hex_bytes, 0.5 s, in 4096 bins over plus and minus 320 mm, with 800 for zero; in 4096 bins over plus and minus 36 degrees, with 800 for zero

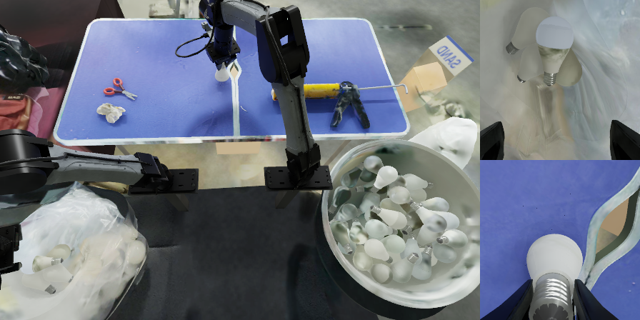R -50 648 666, -9 98 16, 88 0 47, 29. L -610 739 41, -21 98 -6, -31 -1 95, 73. Camera 938, 2 91 41, 100 -2 0

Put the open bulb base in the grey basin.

6A1ADC6EA71D81CC93C0F8008008008008008003FE
